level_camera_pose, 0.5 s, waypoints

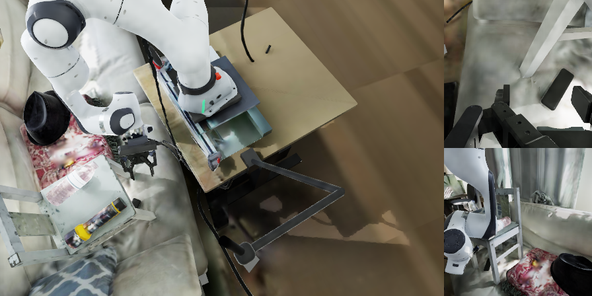R -318 1180 380, 10 73 -68, -96 -12 -27, 67. Camera 1358, 0 92 39, 100 0 0
R420795345510573432404488473067

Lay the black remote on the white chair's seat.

R415833339493575434402484492067
